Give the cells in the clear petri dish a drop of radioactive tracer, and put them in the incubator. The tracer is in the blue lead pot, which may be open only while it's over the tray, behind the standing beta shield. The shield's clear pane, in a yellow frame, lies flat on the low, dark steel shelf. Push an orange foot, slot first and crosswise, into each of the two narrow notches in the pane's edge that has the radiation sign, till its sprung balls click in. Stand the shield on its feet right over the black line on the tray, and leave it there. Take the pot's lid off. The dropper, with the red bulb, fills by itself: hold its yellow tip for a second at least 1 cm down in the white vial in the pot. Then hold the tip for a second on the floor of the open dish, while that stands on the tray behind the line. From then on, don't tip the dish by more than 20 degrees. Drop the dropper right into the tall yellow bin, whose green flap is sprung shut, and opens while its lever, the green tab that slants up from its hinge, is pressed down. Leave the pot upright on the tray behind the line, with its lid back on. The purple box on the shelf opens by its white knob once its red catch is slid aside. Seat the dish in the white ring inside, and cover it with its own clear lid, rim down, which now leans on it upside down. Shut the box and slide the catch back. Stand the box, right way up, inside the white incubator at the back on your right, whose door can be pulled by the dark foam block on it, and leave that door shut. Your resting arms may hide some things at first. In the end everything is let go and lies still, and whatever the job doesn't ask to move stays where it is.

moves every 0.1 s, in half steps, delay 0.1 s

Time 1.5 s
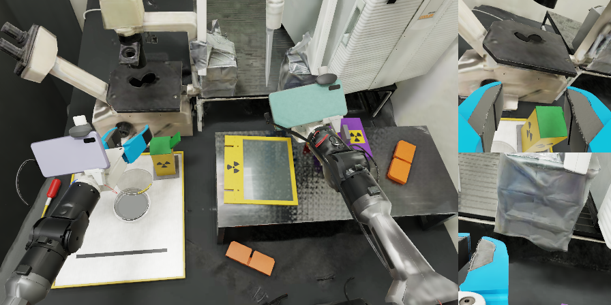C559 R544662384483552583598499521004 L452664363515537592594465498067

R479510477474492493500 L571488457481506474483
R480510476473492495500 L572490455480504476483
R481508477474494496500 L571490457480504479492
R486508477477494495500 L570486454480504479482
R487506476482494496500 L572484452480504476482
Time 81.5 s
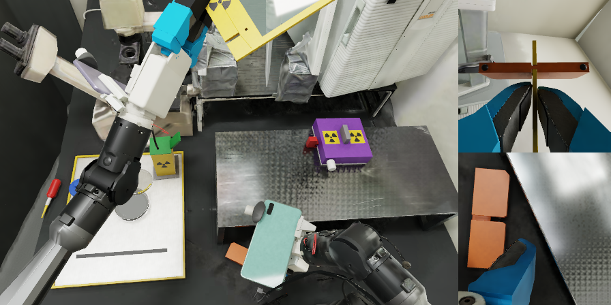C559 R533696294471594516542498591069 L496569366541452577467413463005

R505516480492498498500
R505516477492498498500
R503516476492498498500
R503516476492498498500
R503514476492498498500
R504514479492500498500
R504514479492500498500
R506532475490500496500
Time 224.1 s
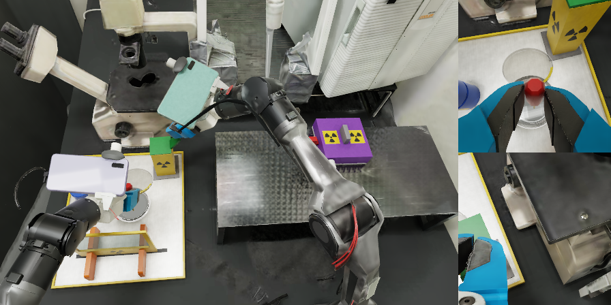C559 R472670367438574525538501592000 L446691333506581558600499490021

R504504500 L506410518511502497500
R509504501 L514400539519508495500
R518506502 L519394549522512495500
R523510505 L523384559525514494500
R523514505 L527380563530516493500
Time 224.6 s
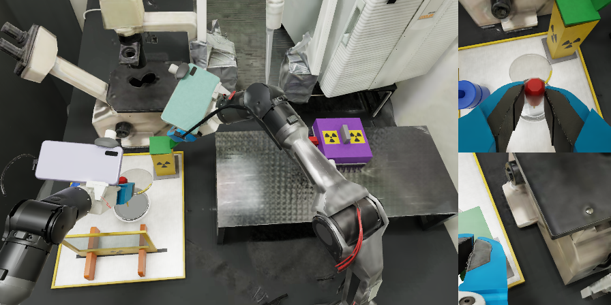C559 R472672366436573525537500593000 L445680335508581559599500488021

R523516505 L527382566532516494500
R521516504 L526388565530516493500
R514510504 L521408553526512495500
R512514503 L520412548526510495500
R512518503 L517414545524510496500
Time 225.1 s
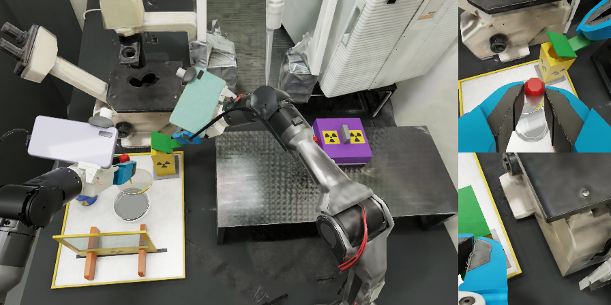C559 R475675367436573525537501593000 L448668343515574565598498479021

R512522503 L517410548525510497500
R511518505 L514416542524508496500
R508518502 L512426533521506496500
R506520501 L512430531521504496500
R506522501 L512432531521504496500
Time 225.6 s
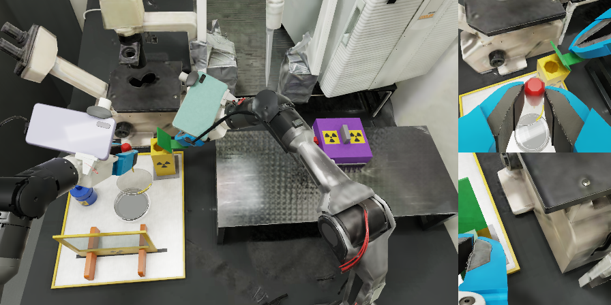C559 R476678367436572525537501593000 L450663347519571568597499474021

R506518501 L509434527519502495500
R504518500 L509434527518502497500
R502520501 L508438526518502497500
R500522500 L507440523518500497500
R499520497 L506444520517500496500
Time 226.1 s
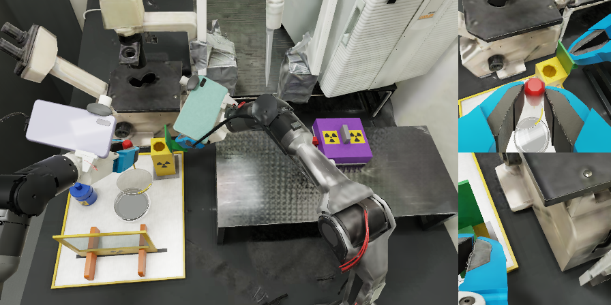C559 R476681368436572526537500593000 L451662348520570569596498473021

R499518497 L506444520517500496500
R500514496 L504444521515500498500
R499512494 L506444520517500496500
R499512494 L506444520517500496500
R499512494 L506444520515500498500
R499512494 L506444520515500498500
R499512494 L505444519517500496500
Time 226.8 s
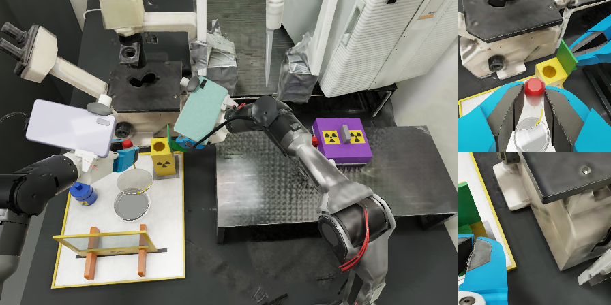C559 R476682368436572526537500593000 L450661349520570569596498473021

R499512494 L505446519515500498500
R499512494 L505446519515500498500
R499512494 L506446518515500498500
R499510494 L503446518515500498500
R499506494 L503446518515500498500
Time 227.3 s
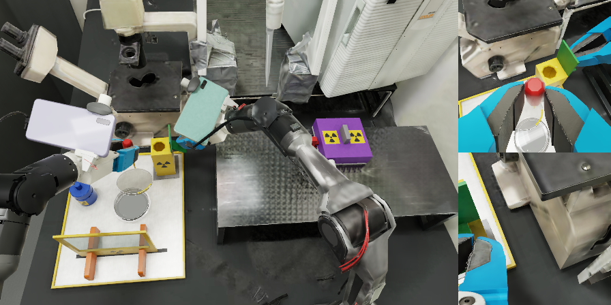C559 R477683368436572526538500593000 L451661349520570569596498473021

R500504496 L503446518515500498500
L506446518515500498500
L506446518515500498500
L504454517515500498500
R498496499 L503458514513500498500
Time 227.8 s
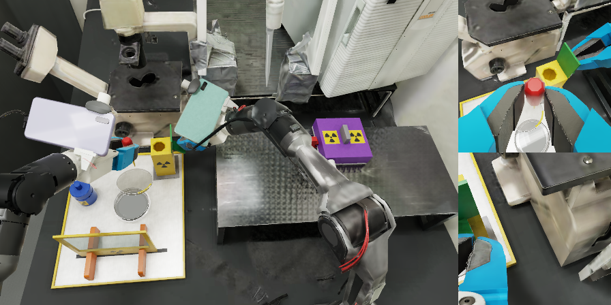C559 R477684368436573526538500593000 L450660349520569570596499473021

R498496499 L503458514513500498500
R498496499 L504460512511500497500
R498496499 L504460512513500498500
R498496499 L504460512513500498500
L504462512511500497500
R498498499 L504462512511500497500
L504462512511500497500
L504462512511500497500
L504462512511500497500
L505462510511500497500
L505462510511500497500
L504464509511500497500
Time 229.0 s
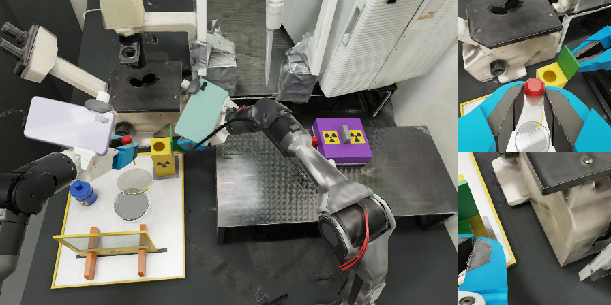C559 R477684368436573526538500593000 L450659350520568571596499473021

L504466509510500499500
L504468509510500499500
L504468509510500499500
L502468508510502499500
L503470507510502499500
L503470507510500499500
L503470507508500498500
L500470507508500498500
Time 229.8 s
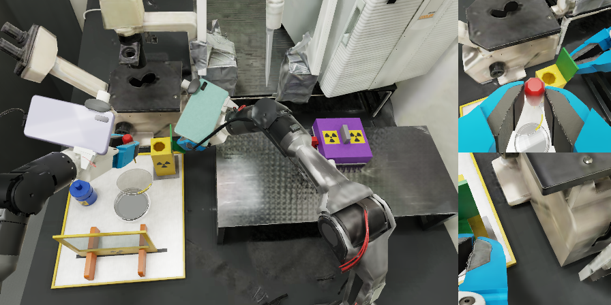C559 R477684368436573526538500593000 L451658350521567571596499473021

L500472507507500500500
L503472507507500500500
L501472506507500500500
L502476504507500500500
L502478504507500500500
L502478504507500500500
L517474518507500500500
L531472533509500501500
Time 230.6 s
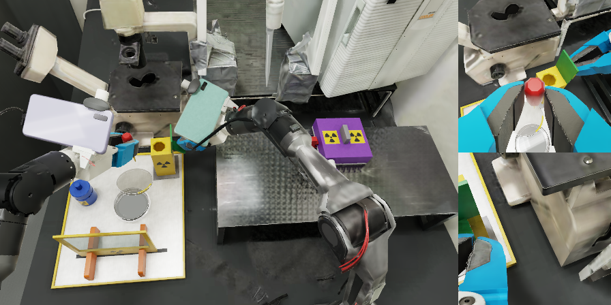C559 R477684368436573526538500593000 L451657351521567572596499473021

L548468548510500499500
L555466560512500500500
L553472559510500499500
L551478555510500499500
L537498539510500499500
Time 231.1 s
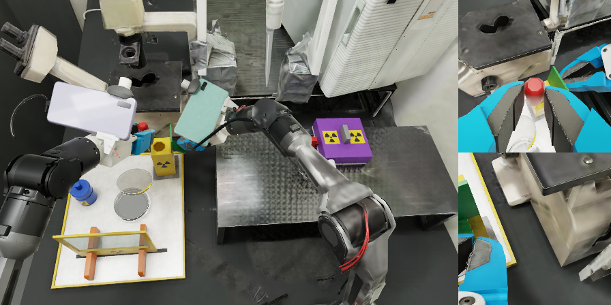C559 R477684368436573526538500593000 L460657359521566572596500473021

L525514525510500499500
L514518516507500500500
L511518509507500500500
L509498508508500498500
L509484508508500498500
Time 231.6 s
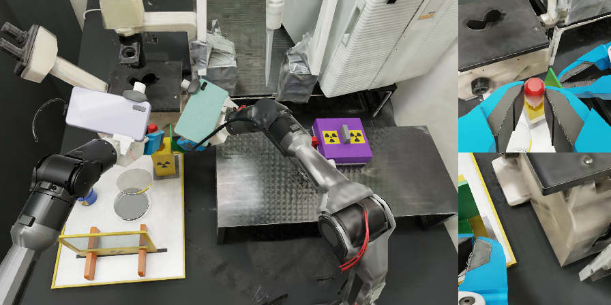C559 R477684368436573526538500593000 L463664362520566573596500473021

L507472507508502498524
L507468507510502499524
L507468507510502499515
L507470507510500499500
L506470506508502498500
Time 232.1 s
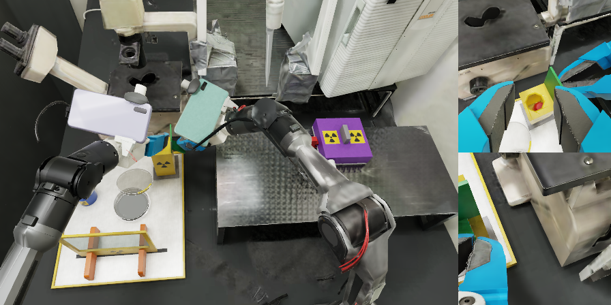C559 R477684368436573526538500593000 L463665362520565573596500474045

L507472504508502498500
L505474503507502500500
L504474505507500500500
L505474503507500500500
L500456488507502500500
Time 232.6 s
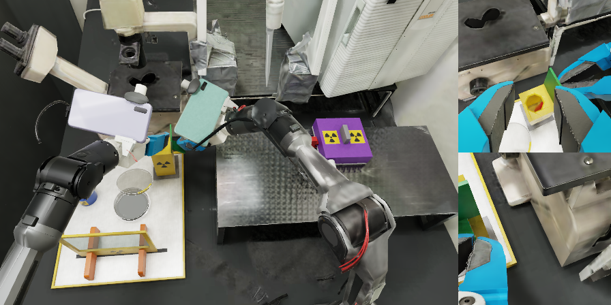C559 R477684368436573526538500593000 L463665363520565573596500474045

L498442473507502500500
R503478499 L487440452500502500511
R507458500 L478444437496500500511
R504448500 L472488450487500502531
R502450501 L472530466480500502526
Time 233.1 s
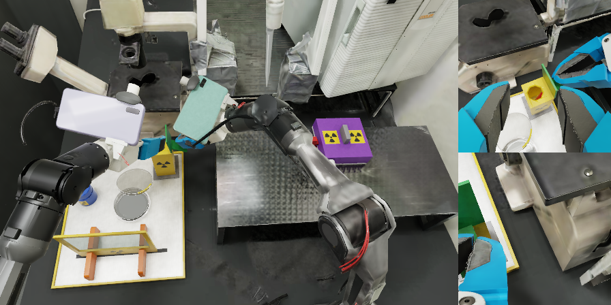C559 R476680367435572525537500593000 L461660356520567571596500474062

R500458500 L474560482477500502513
R506480501 L486546492485502502500
R506484501 L487550494485502502526
R505480503 L484560495480502502526
R502472504 L478574494476502501513
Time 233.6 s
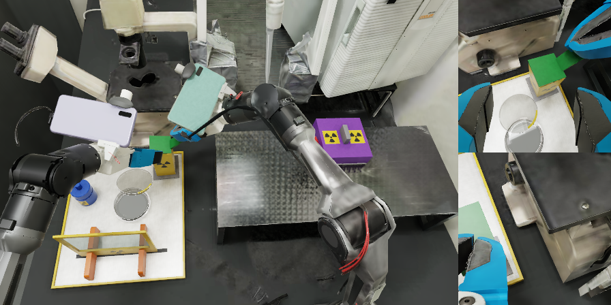C559 R474670366435571525537500593000 L455669352518577562597498475100

R505486508 L484556495483502501500
R509488508 L486552492483502501519
R514484508499502494500 L484556488481502500519
R515474509 L480570483477502500509
R544478513496514495500 L476578490476502501500
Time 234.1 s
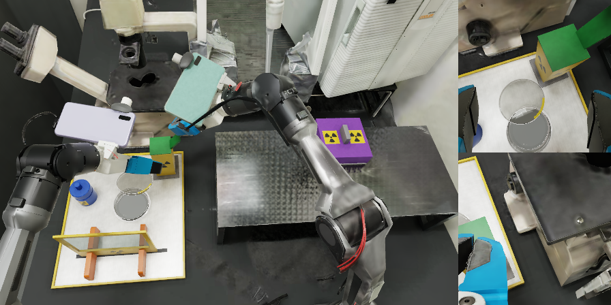C559 R474663366435572525536500593000 L451683351517585550597495476125

R572486516494524494500 L473580498476502501500
R571498518494524494500 L481558500483502501500
R583496521495528492500 L488534509491502499500
R592498519495532492500 L492516516497500498500
R597498518494534494500 L494510522
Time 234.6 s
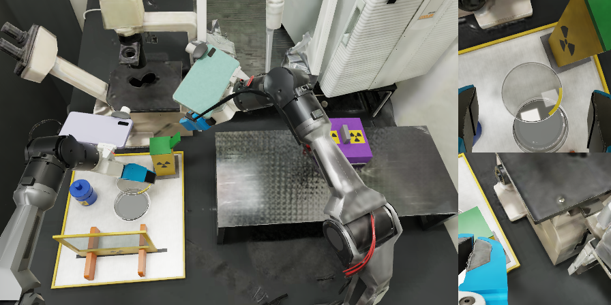C559 R483658366440574530547502588000 L445698350516592537597492477125

R603498519496536495500 L496506518498500499500
R605496520497538493500 L497502517
R602496521499536494500 L499496516
R604494522499538494500 L500494507
R607494521500538496500 L502494504
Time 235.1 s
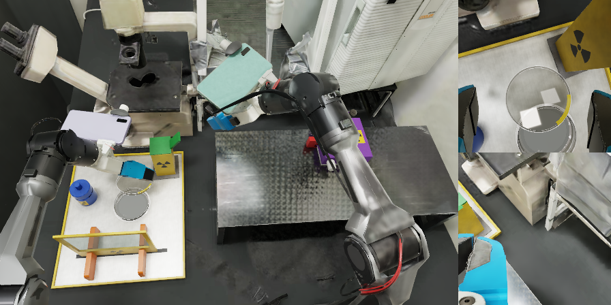C559 R500656366450577539565504576000 L443700352516592535597492478125

R603494519499538497500 L505492503
R604494517499538497500 L505492503
R606494518500538496500 L505492503
R603496516500538496500 L505492503
R605498513500538496500 L505492503
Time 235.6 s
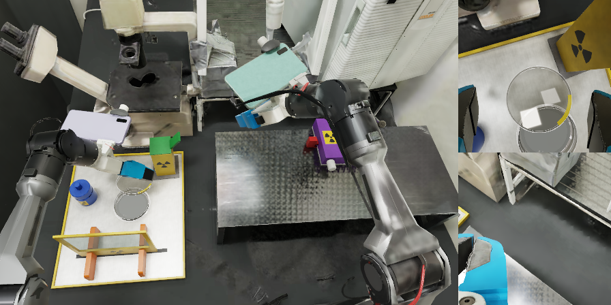C559 R516654367460579547579504561000 L443701352516592535597492478125

R609500510502538497500 L505492503
R604500510502536497500 L503494502
R606498511502538497500
R606496511502538497500
R602496509503536495500
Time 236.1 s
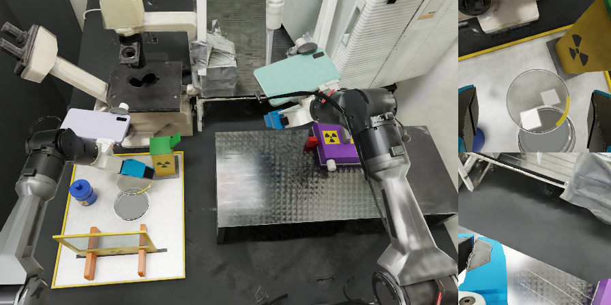C559 R535653366473579555592504539000 L443700353516592536597491478125

R599498507503534495500
R591500504503532495500
R581500505502528497500
R566500508504522498500
R557500507504518498500
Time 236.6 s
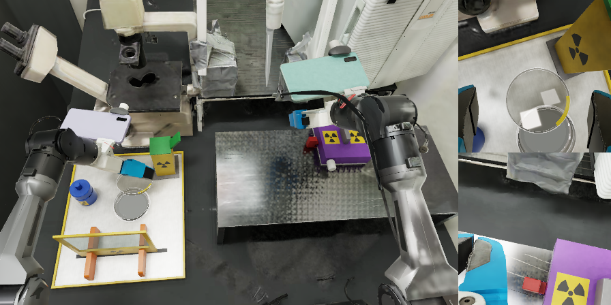C559 R549652366485580559598503521000 L443700353516592536597491478125

R551502505502516497500
R549500509503516495500
R544500508503514495500
R538500507503512495500
R536500506502510497500
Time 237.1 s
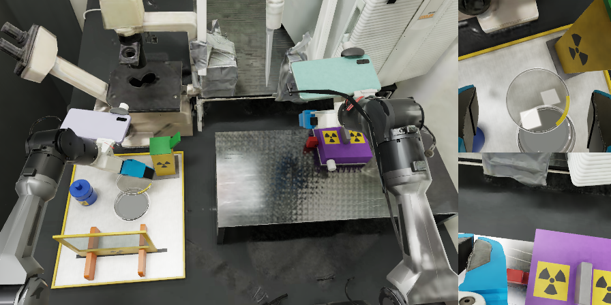C559 R555652366490579560599502513000 L443700353516592536597491478125

R538500507502510497500
R538502507502510497500
R537502504502510497500
R533502504502508497500
R527502505502508497500
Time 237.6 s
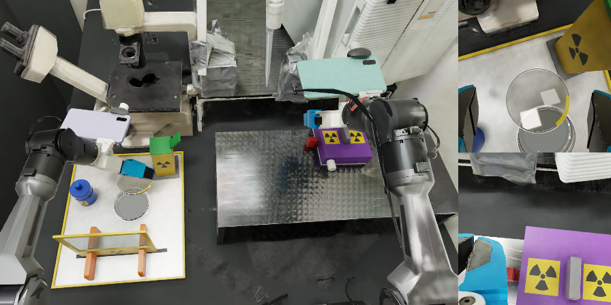C559 R557651366492579560600503509000 L443700353516592536597491478125

R525502506502506497500
R522502506502506497500
R522502506503504495500
R522502506503504495500
R519502507502504497500
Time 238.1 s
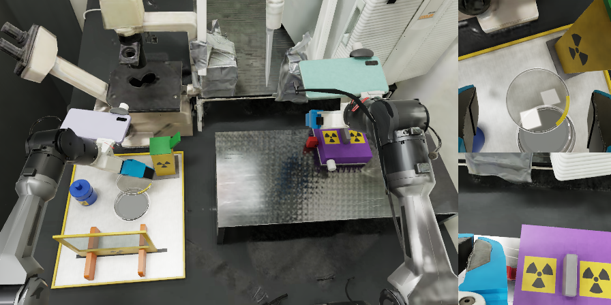C559 R558652365493579560600502508000 L443700353516592536597491478125

R518500509
R518500509
R518500509
R518500509
R518500509
R518500509
R516500508
R513500506
R508502502
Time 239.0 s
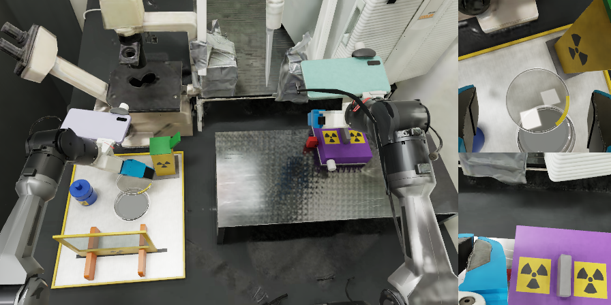C559 R560651366495579561600501507000 L444699353517592536597491478125

R506502501
R504504500
R504504500
R503502502
hold
hold
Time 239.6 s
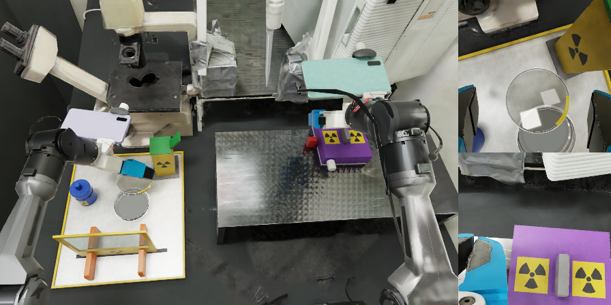C559 R561652366495579561600501506000 L444699353517592536597491478125

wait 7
R501520510500500500507 L499510497
R504540521 L501520494
R504556521 L501530491
R503564518 L500532493
R499558509 L500526496
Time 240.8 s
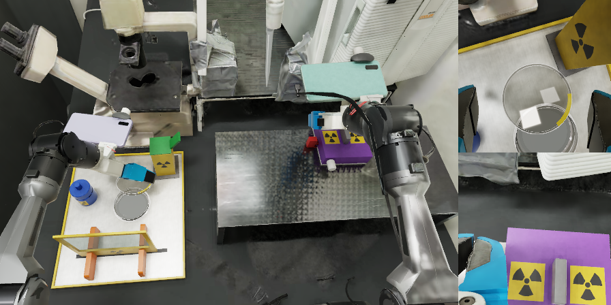C559 R562655368496578562600501505000 L444703351517592534597491477125

R496548502 L499522497
R494532494 L498516499
R495520490 L498514499
R493512484 L497506501
R494510480 L498498503
